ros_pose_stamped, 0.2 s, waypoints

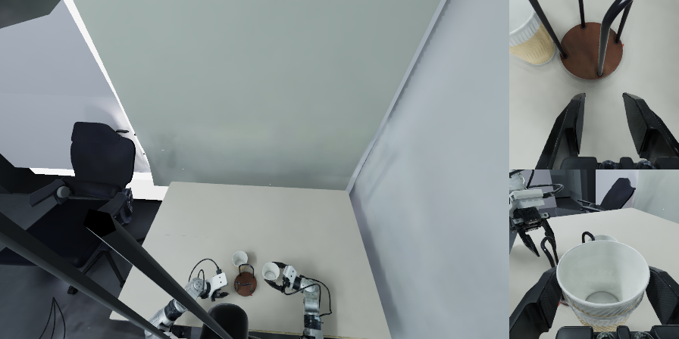R 306 -123 138, 39 91 -14, 92 -40 0, 71. L 249 61 72, 23 -62 -75, -93 -36 1, 37. Camera -46 -65 1106, 71 3 -71, 5 -100 1
right_pose: {position: {x: 0.3058, y: -0.1228, z: 0.1385}, orientation: {x: -0.631, y: -0.413, z: -0.549, w: 0.362}}
right_gripper: {position: 0.0711}
left_pose: {position: {x: 0.2492, y: 0.0614, z: 0.0718}, orientation: {x: 0.774, y: -0.527, z: 0.287, w: 0.204}}
left_gripper: {position: 0.0366}

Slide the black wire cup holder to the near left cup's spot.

right_pose: {position: {x: 0.3049, y: -0.1225, z: 0.1387}, orientation: {x: -0.629, y: -0.415, z: -0.548, w: 0.363}}
right_gripper: {position: 0.0686}
left_pose: {position: {x: 0.2607, y: 0.0319, z: 0.0718}, orientation: {x: 0.771, y: -0.527, z: 0.290, w: 0.209}}
left_gripper: {position: 0.0364}
